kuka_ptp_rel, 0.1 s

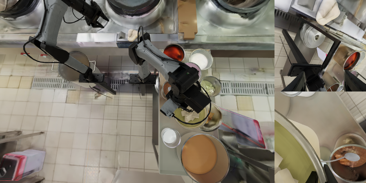R joints -137 84 98 -88 2 82, -210 -398 287, -24 -17 -96, 60 75 -28, 7. L joints -27 87 107 -88 22 -61, 242 18 324, 14 -49 -86, 46 -74 50, 46. Camera -263 -228 870, 19 7 -98, 4 -100 -6

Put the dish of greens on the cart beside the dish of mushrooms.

R: PTP_REL {A1 -0.41, A2 -1.46, A3 -6.28, A4 4.91, A5 0.12, A6 0.07}
R: GRIP(0.0)
L: GRIP(45.4)
